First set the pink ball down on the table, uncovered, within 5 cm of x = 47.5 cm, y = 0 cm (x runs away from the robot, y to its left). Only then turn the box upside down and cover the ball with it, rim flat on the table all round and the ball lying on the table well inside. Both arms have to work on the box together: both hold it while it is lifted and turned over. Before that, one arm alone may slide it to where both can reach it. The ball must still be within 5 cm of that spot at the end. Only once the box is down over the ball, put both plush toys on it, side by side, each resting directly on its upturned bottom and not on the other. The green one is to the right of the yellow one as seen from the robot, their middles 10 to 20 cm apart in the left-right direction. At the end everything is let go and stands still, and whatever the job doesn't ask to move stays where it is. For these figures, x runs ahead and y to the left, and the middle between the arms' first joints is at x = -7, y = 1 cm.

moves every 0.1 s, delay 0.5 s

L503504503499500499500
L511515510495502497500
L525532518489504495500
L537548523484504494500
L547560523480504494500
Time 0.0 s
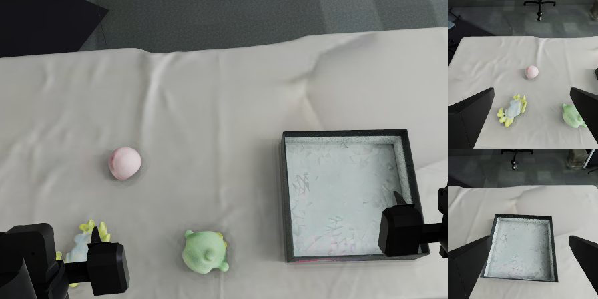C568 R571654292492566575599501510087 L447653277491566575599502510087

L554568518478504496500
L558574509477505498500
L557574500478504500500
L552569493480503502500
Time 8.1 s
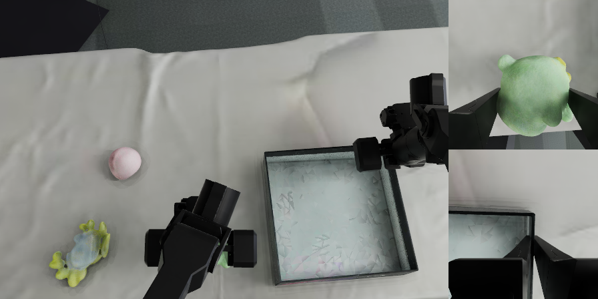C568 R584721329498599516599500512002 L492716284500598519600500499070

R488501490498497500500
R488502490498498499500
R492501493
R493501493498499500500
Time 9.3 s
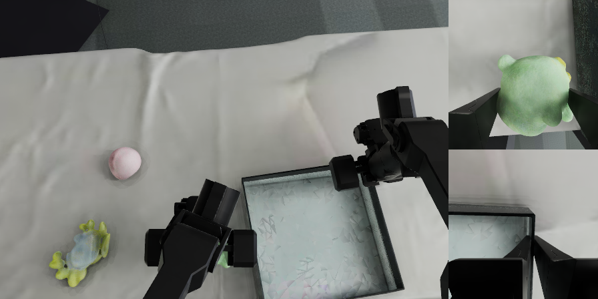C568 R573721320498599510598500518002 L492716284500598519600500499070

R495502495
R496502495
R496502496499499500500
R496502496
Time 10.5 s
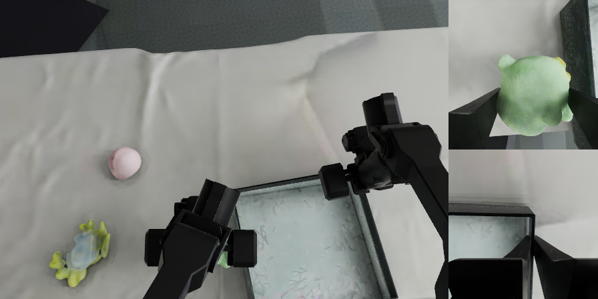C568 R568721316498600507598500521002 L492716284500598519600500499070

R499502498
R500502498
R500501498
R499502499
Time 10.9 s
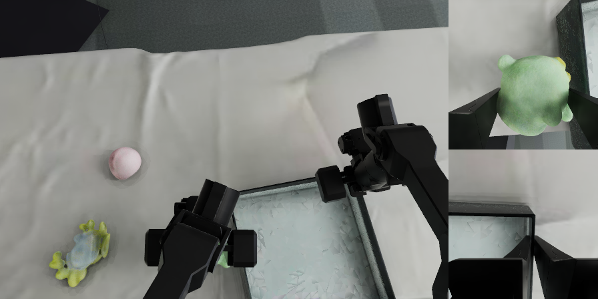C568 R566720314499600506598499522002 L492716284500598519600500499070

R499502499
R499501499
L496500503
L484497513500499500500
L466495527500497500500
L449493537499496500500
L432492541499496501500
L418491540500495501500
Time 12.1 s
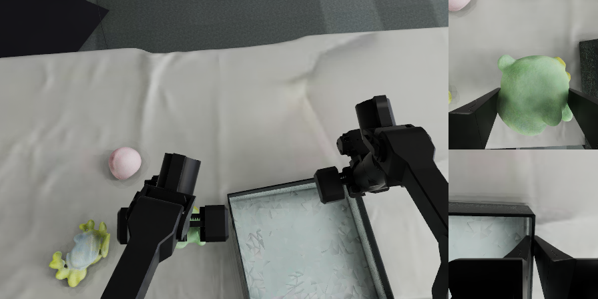C568 R566721314499600506598499522002 L476714295499598518600500503070

L419495496501496500500
L439497493500497500500
L464499495
L486500498
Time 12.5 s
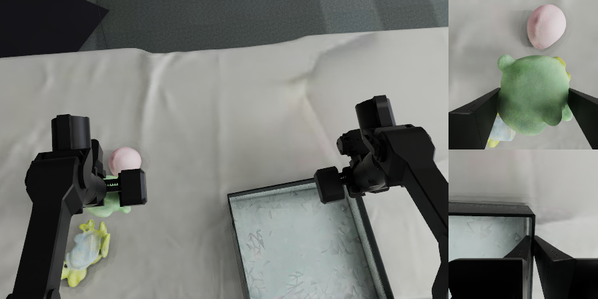C568 R566721314499600506598499522002 L439711308498598518599500510070

L498500500
hold
hold
hold
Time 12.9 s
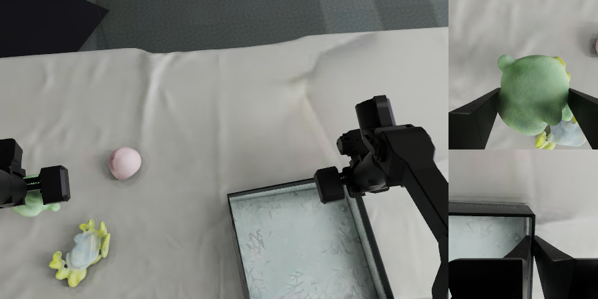C568 R566721314499600506598499522002 L409710306497598519599500516070

hold
hold
L500507500
L500511501
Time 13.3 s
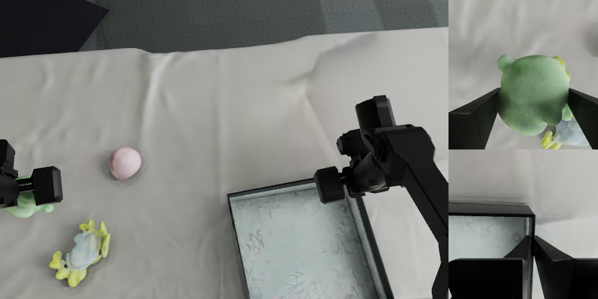C568 R566721314499600506598499522002 L407710306497598519599500516070

L500515500
L500511500
L499512500
L500513500
L499515499
L500512500
L500513500
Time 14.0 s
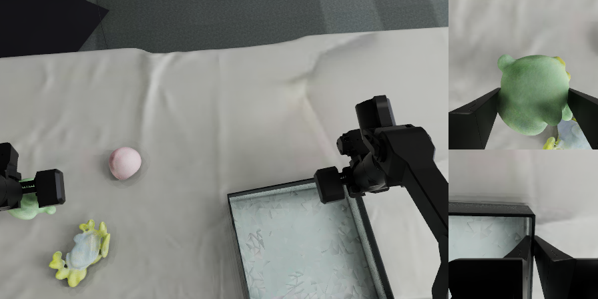C568 R566721314499600506598499522002 L407714306497598519599500516070

L500514500
L500515500
L500512500
L500508500
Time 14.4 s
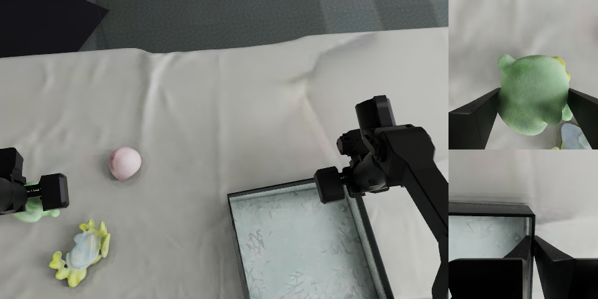C568 R566721314499600506598499522002 L407719306497598518599500516070

L500505500
L500505500
L499505500
L500503500500500500516
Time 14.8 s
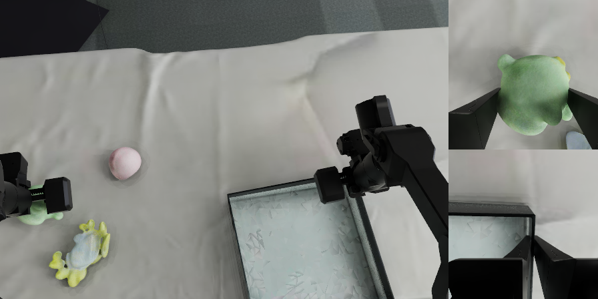C568 R566721314499600506598499522002 L407724306497598518599500516070

L500502499500500500516
L500500500500500500510
hold
hold
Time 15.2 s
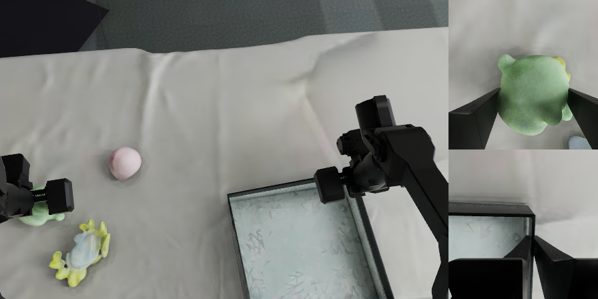C568 R566721314499600506598499522002 L407727306497598519599500516070

hold
hold
L500494498
L501489497
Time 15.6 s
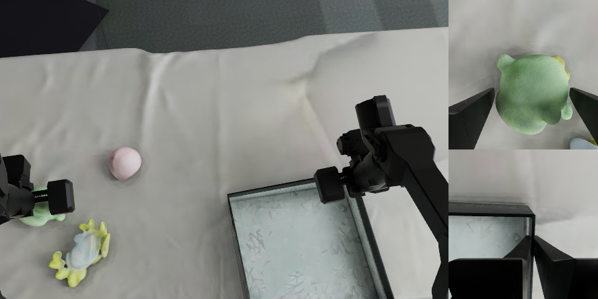C568 R566721314499600506598499522002 L407727306497598519599500516086

L501485496
L501485497
L500491498
L500490498
L500488498
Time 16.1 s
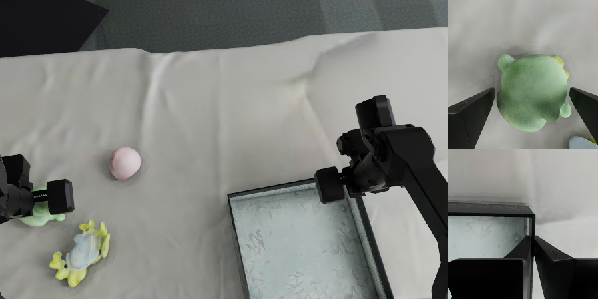C568 R566721314499600506598499522002 L407726306497598519599500516086

L500483498
L500488499
L500489499
L501488498
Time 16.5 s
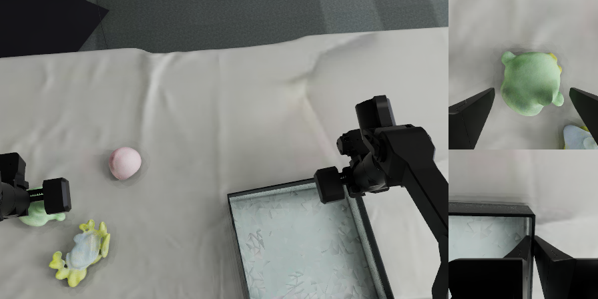C568 R566721314499600506598499522002 L408721305497598518599500516086

L500484498
L500489498
L501495500
hold
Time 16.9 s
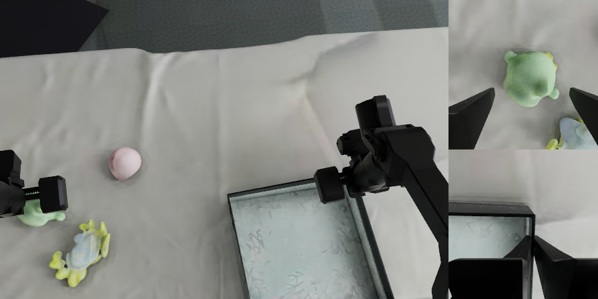C568 R566721314499600506598499522002 L408716304497598519599500516086

hold
hold
hold
hold
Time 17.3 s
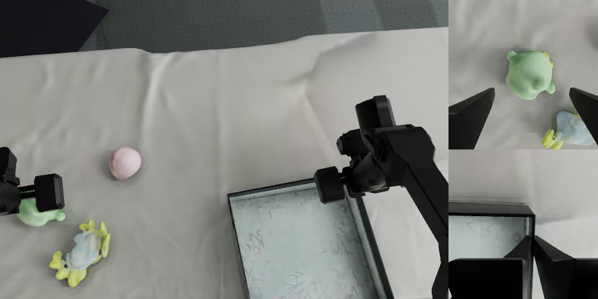C568 R566721314499600506598499522002 L408712304497598519599500516086

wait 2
L503501503502501500500
L513504511505506500500
L528507521509513499500
L541506529514519498500
L548506531517522498500
L554505530518524498500
L555502525517524498500
L550500518516521499500
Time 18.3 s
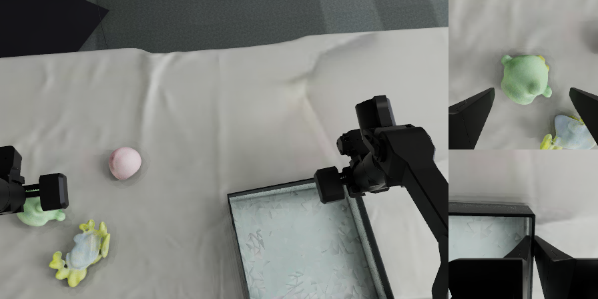C568 R566721314499600506598499522002 L411713306499597523599499511086

L540499511513517499500
L526499506508511500500
L511499502503505500500
L502500500
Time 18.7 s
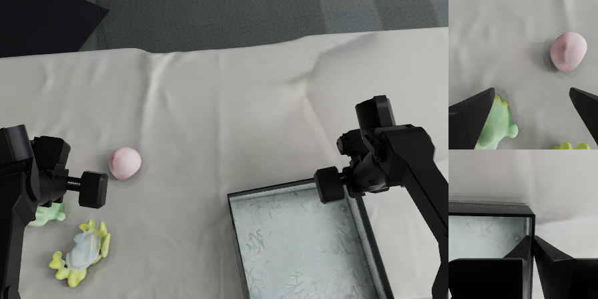C568 R566721314499600506598499522002 L431715318512589543598497480086

hold
hold
hold
hold
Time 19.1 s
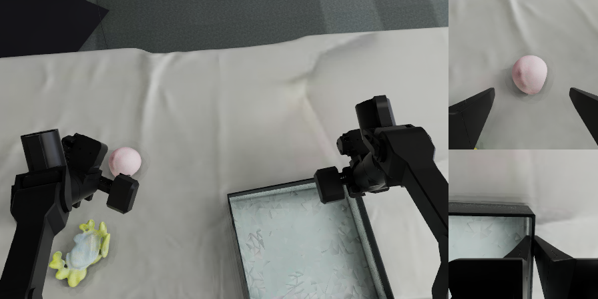C568 R566721314499600507598499522002 L445715322523582552591500460086

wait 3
L501504504
L503508508
L503510507
L503511507
L504512508
L503510507
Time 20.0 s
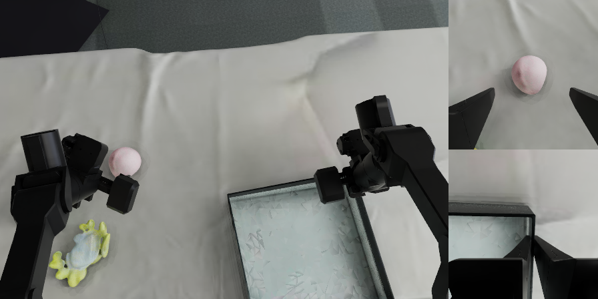C568 R566721314499600507598499522002 L445715322523582553591500459086

L503510507
L502511508
L503512508
L502508506
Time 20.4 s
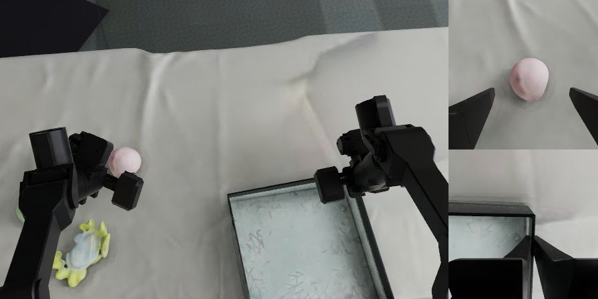C568 R566721314499600507598499522002 L446719325524582553591500459086

L502507505
L502508506
L502509506
L502508506
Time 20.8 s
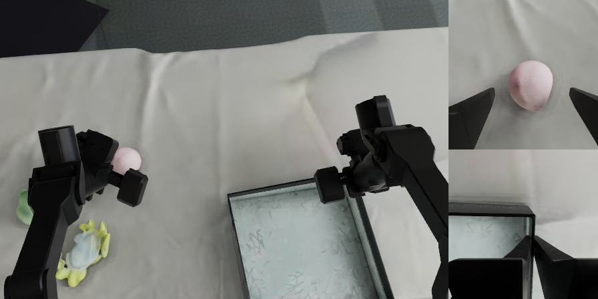C568 R566721314499600507598499522002 L447724328524582553591500459086

L501506504
L500504502500499500495
L500502501500499500495
L500501500500500500490
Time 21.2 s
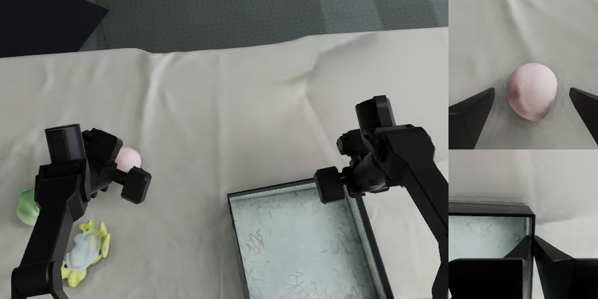C568 R566721314499600507598499522002 L448727330524582552591500459086

L500501500500500500490
L499502499500500500490
L500501500500500500490
L500500500500500500490
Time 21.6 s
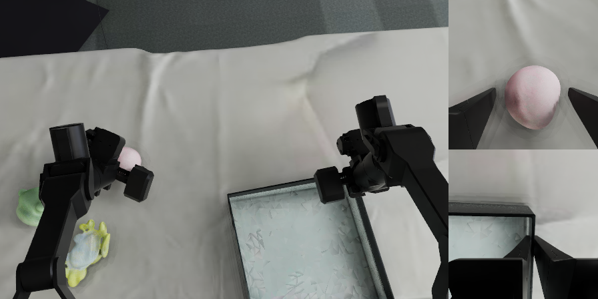C568 R566721314499600507598499522002 L449729331523582553591500460081

L500500500500500500490
L500500500500500500495
L499500500500500500490
L500500500500500500495
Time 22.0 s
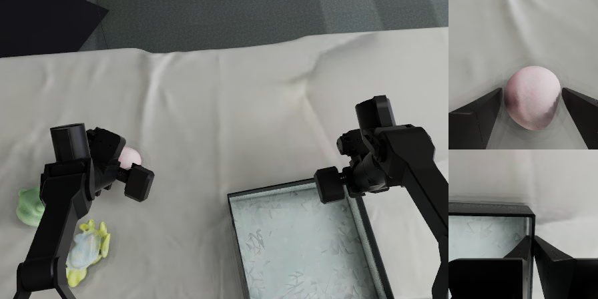C568 R566721314499600507598499522002 L449729331523582553592500460063

L500500500500500500495
L500494499500500500490
L500488500500500500495
L500488500500500500495
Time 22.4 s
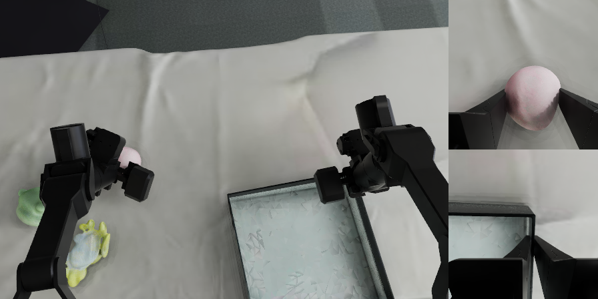C568 R566721314499600507598499522002 L449729331523582553592500460051

L500487500500500500495
L500485500500500500505
L500487500
L500493500
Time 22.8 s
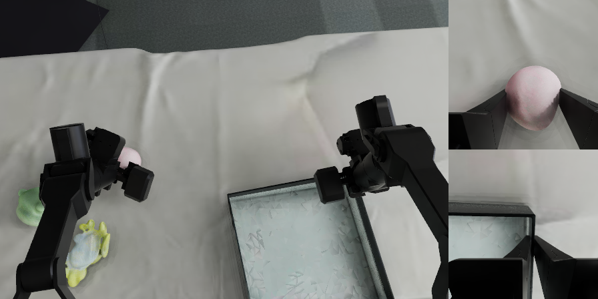C568 R566721314499600507598499522002 L449728331523582553592500460050

L500498500
hold
hold
L502499502
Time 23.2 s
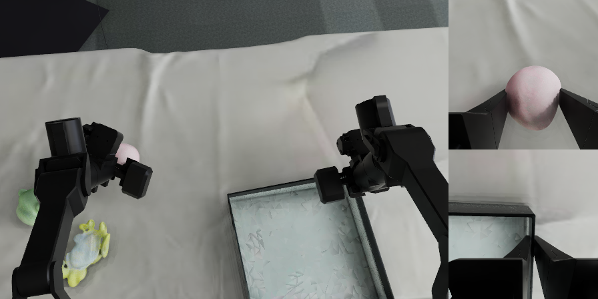C568 R566721314499600507598499522002 L449723331523582553592500460050

L510501504498498500500
L522503508497495500500
L532505510496491500500
L539505513496489501500
L546505512496487501500
L553504511497486501500
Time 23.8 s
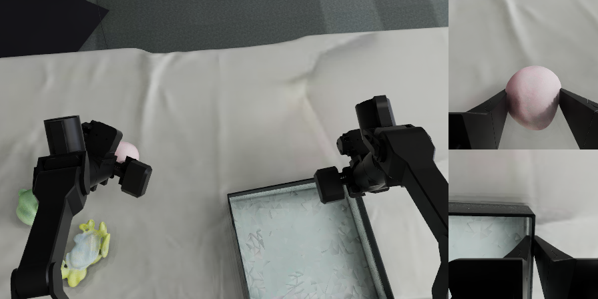C568 R566721314499600507598499522002 L449722332523582553592500460050

L557503508499485501500
L558501506501485501500
L558501502502485500500
L554499499503485499500
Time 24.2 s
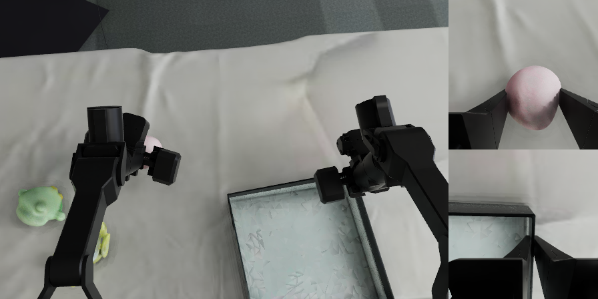C568 R566721314499600507598499522002 L463723336516585550596499471050

L549498497504487499500
L540500496504490499500
L530500495503493500500
L518500497502496500500
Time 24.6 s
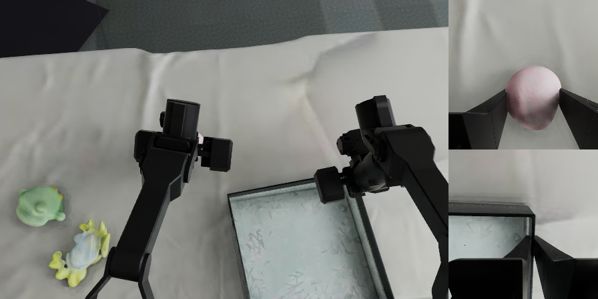C568 R566721314499600507598499522002 L486725339503586551600501491050

L506499499
hold
hold
hold
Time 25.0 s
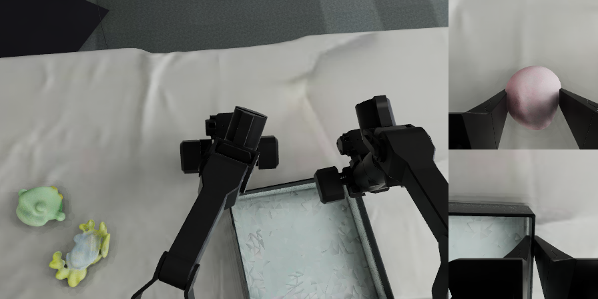C568 R566721314499600507598499522002 L504724338495583556600501507050

hold
hold
hold
hold
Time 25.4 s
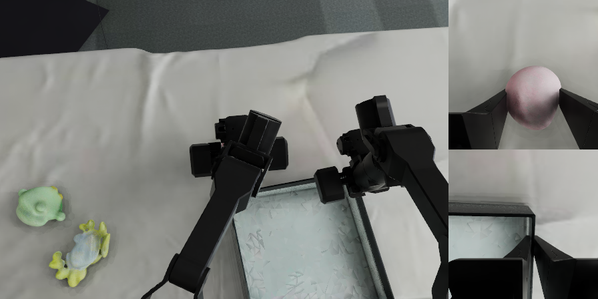C568 R566721314499600507598499522002 L507724337493582556599501510050

L500506500
L500511500
L500510500
L500507500
L500504500
L500505500
L500505500
L500504500500499500536
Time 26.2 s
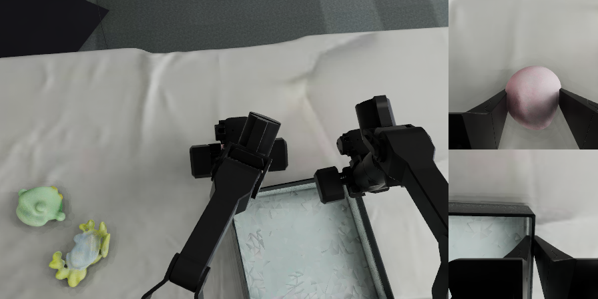C568 R566721314499600507598499522002 L507727337493582557599501510050

L500502500500500500536
L500501500500500500524
hold
hold
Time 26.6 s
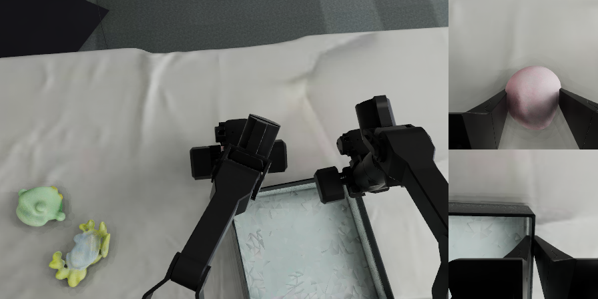C568 R566721314499600507598499522002 L507728337493582557599501510050

hold
hold
L500495497
L501491493
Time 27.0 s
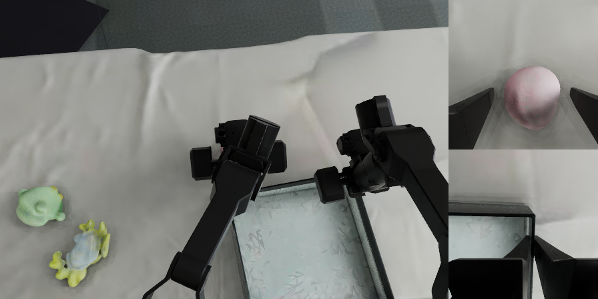C568 R566721314499600507598499522002 L507729337493582557599501510087

L500491493
L500491493
L500490491
L501490493
L501489494
L500488495
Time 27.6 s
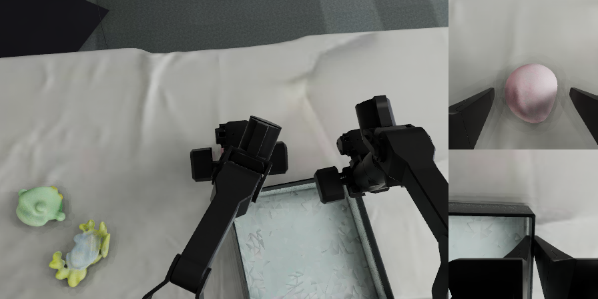C568 R566721314499600507598499522002 L507727335493582556599501510086

L500486494
L500490496
L500490497
L499490496
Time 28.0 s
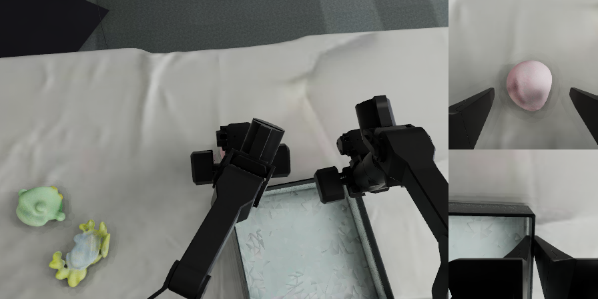C568 R566721314499600507598499522002 L508723333493582557599501510086

L501486494
L500491496
L499492496
L500489495
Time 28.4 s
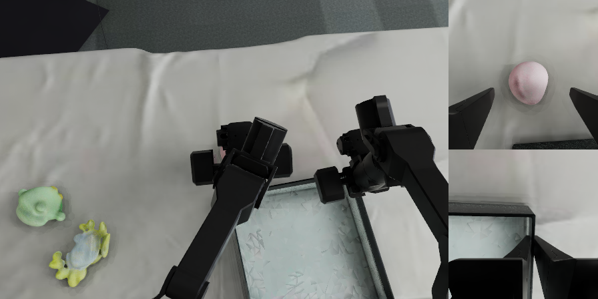C568 R566721314499600507598499522002 L508719331493582557599501510086

L500485494
L500490497
L501498499
hold
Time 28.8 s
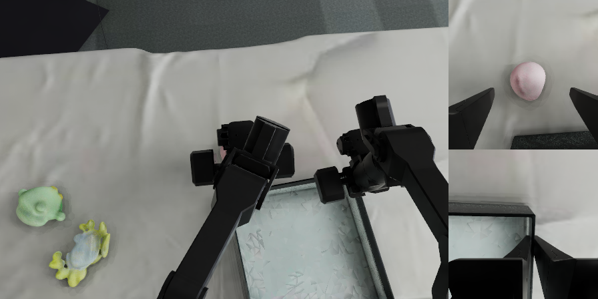C568 R566721314499600507598499522002 L508714330493582557599501510086

hold
hold
hold
L499500498498500500500
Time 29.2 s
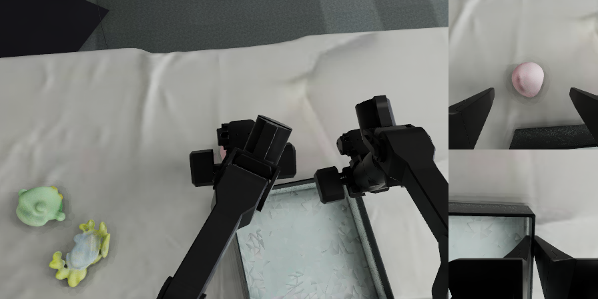C568 R566721314499600507598499522002 L508710328493582557599501510086

L499502491494500499500
L499506480488500498500
L498508471483499497500
L497506464480498496500
L495503460478496496500
L495501459478496497500
L496497462481496497500
